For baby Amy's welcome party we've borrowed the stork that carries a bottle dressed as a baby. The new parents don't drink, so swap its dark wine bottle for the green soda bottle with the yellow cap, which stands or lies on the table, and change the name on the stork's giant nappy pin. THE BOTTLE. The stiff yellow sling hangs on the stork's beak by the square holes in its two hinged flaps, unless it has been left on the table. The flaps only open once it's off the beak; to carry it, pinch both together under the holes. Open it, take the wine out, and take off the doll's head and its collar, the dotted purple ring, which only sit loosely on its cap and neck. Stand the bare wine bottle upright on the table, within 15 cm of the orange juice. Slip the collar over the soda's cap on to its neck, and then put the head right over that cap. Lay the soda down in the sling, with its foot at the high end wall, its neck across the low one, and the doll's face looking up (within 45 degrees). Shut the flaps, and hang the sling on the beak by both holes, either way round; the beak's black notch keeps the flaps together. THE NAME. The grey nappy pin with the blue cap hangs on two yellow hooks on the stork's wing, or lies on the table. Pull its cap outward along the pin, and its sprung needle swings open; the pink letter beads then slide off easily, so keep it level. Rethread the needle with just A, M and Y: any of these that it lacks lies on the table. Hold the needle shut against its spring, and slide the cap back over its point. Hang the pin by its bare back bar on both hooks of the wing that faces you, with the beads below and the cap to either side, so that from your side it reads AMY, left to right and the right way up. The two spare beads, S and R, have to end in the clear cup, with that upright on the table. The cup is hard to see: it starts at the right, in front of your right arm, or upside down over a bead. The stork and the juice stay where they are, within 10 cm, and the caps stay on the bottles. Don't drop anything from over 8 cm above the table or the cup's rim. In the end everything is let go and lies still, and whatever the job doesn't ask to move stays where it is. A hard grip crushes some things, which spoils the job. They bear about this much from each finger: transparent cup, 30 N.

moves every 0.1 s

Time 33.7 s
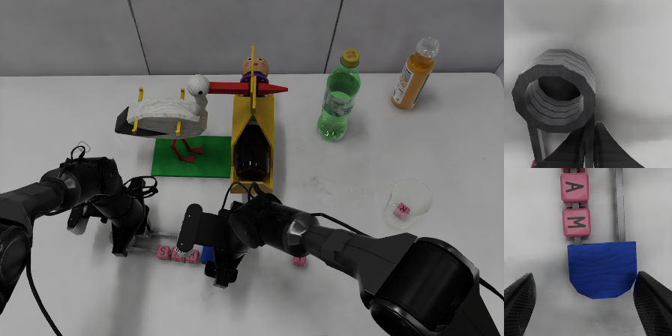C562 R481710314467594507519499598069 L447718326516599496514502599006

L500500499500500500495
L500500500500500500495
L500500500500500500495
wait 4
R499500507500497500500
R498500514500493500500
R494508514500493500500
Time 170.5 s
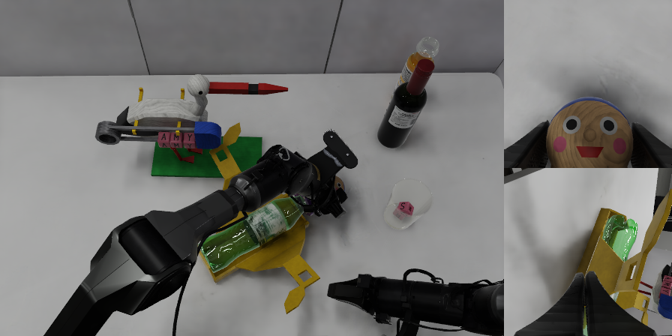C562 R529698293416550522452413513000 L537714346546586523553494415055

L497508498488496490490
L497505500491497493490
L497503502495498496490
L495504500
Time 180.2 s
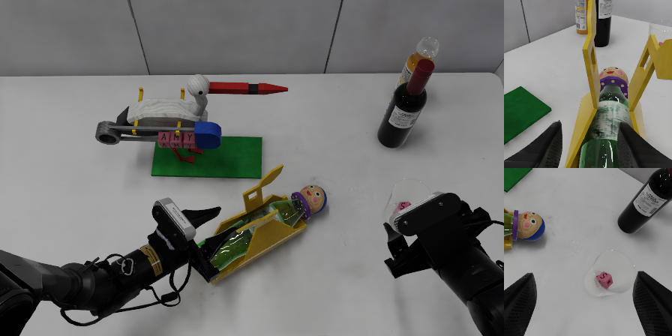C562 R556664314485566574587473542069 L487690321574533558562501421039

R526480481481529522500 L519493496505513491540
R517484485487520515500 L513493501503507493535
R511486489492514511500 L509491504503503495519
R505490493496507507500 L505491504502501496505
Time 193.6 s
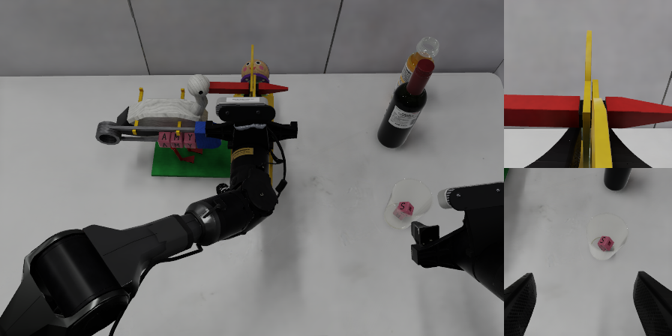C562 R564658308491576564599500514069 L498666369503522598600499497012

L502514498497501501500
L501512499497501501500
L501509498
L500506498498500501518
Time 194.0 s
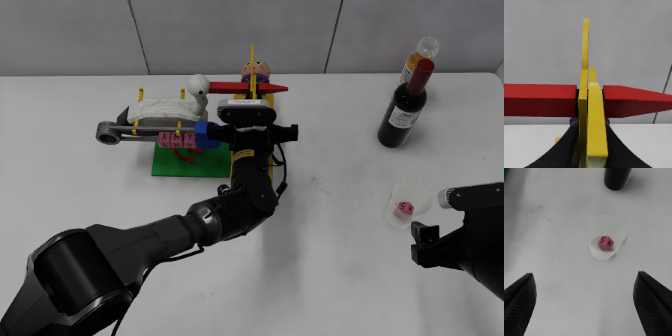C562 R564658308491576564599500514069 L499668369504523597600499497016

L500504499499500501518
L500503499499500501509
hold
hold
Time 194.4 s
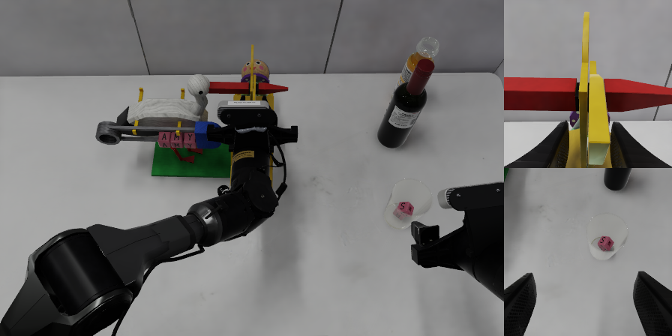C562 R564658308491576564599500514069 L499669368503524597600499497029

hold
hold
hold
hold
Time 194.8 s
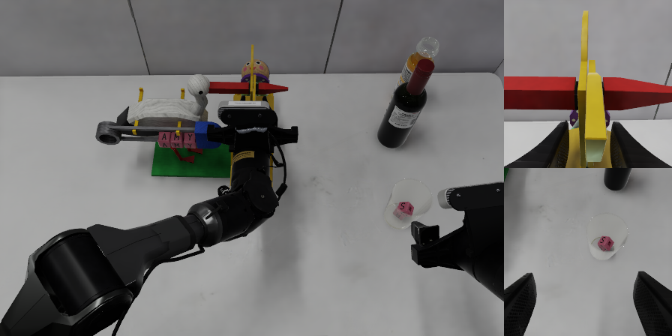C562 R564658308491576564599500514069 L499669368503524597600500497029

hold
L499498492
L499497484
L496493472
L493487465
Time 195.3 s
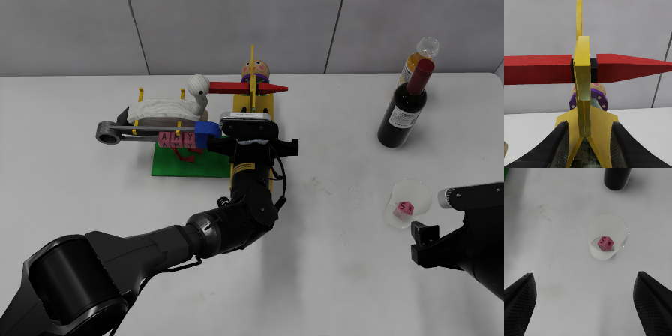C562 R564658308491576564599500514069 L499671364504526596600502495029

L475480462502498498500
L459477462502498498500
L446475464502497497513
L442474465502498497513
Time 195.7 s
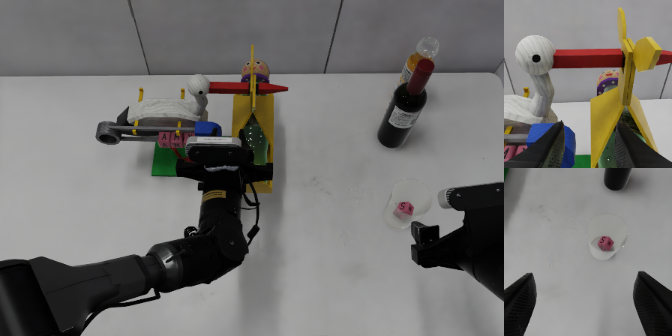C562 R564658308491576564599500514069 L488666350504527596600502496036

L442474465502499498522
L443474465503499499516
L451477471503499499516
L459481476502500499510
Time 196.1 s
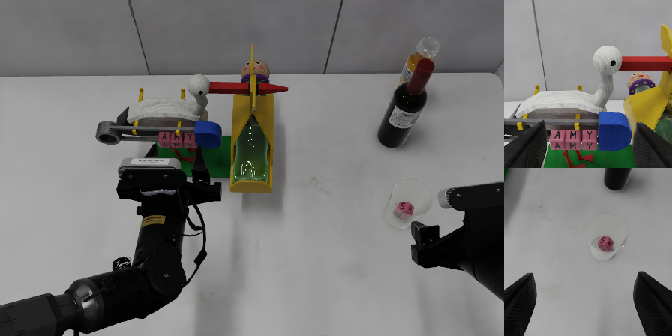C562 R564658308491576564599500514069 L468658337503526597600500496063

L471486483502500500508
L479491489
L488495495
L493497498
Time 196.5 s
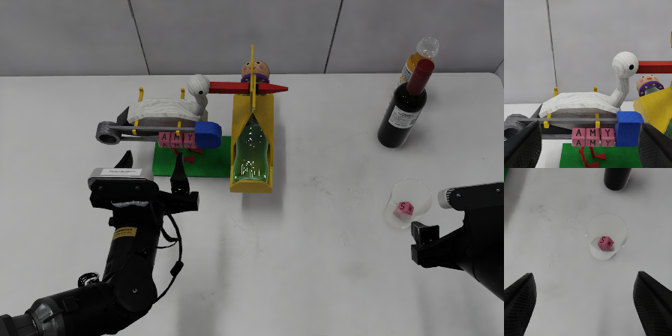C562 R564658308491576564599500514069 L462655333504525597600500496069

L496498500
L497498500
L497498501
L497498501
L498498501
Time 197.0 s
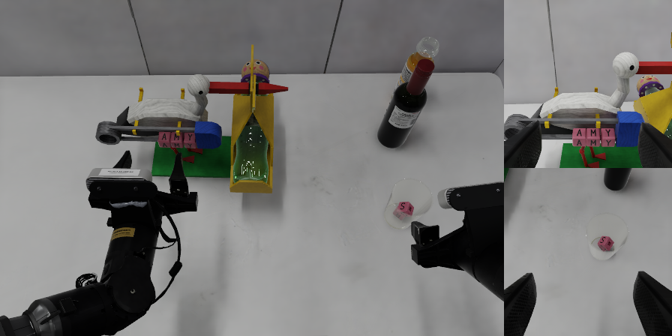C562 R564658308491576564599500514069 L462654333504525597600500496069

hold
hold
hold
hold
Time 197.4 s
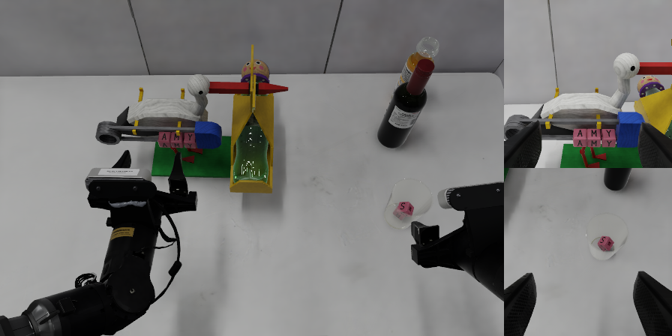C562 R564658308491576564599500514069 L462654333504524597600500496069

hold
hold
hold
hold
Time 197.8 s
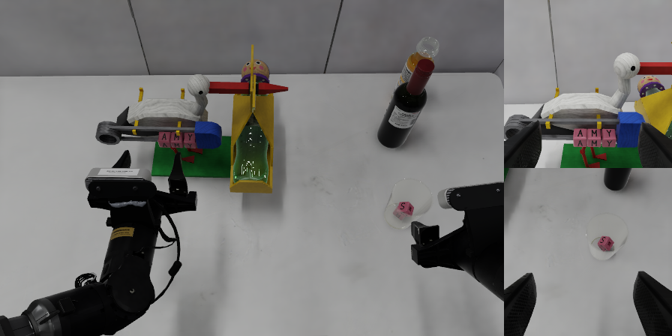C562 R564658308491576564599500514069 L462654333504524597600500496069

hold
hold
hold
hold
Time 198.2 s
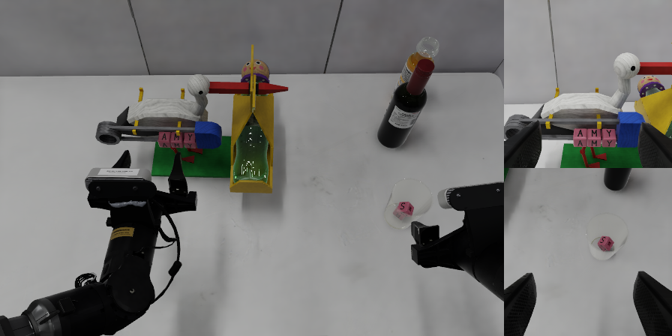C562 R564658308491576564599500514069 L462654333504524597600500496069

done
